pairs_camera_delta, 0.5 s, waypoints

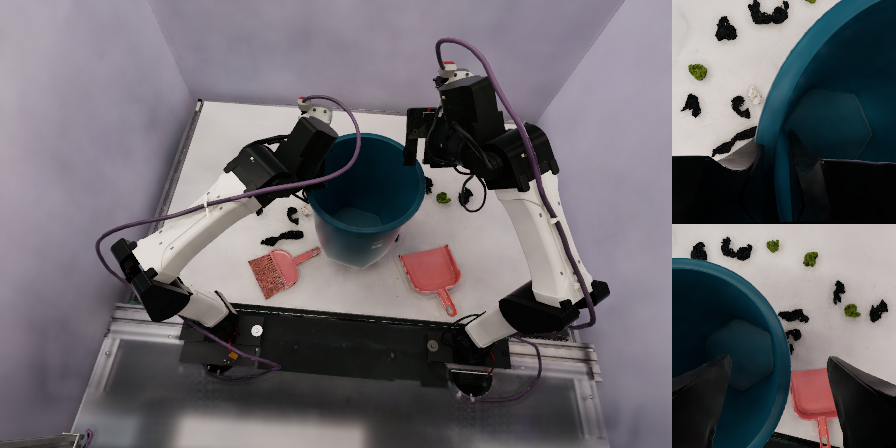R 177 -145 710, -14 -38 91, 99 -6 13, 75. L -45 -115 789, 19 -37 91, 98 18 -13, 10. Camera 947, 1 -46 -89

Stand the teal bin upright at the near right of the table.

R: position x=-5 y=+21 z=+27 rotation rx=-2.4 ry=+0.2 rz=-0.1 grip=+1 | L: position x=+2 y=-6 z=-7 rotation rx=+0.9 ry=+1.4 rz=-0.8 grip=-10
